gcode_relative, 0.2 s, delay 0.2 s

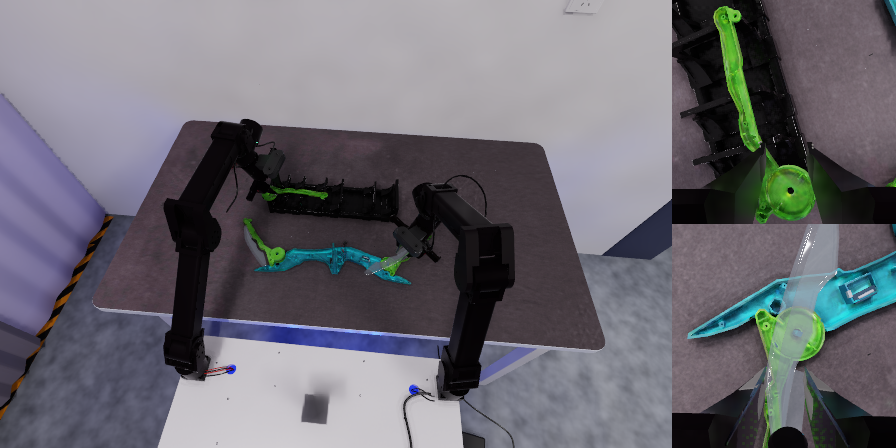R 335 -201 65, -12 30 -95, 69 71 13, 25. L 485 176 139, 10 -40 -91, -93 29 -23, 29. Camera -180 -47 941, 57 4 -82, 7 -100 0

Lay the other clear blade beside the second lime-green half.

T1 G91 G1 X11.1 Y-14.0 Z-2.0 A0.2 B-0.7 C2.5 S12.3
T2 G91 G1 X7.2 Y-3.3 Z-3.6 A0.3 B-1.1 C4.9 S28.7
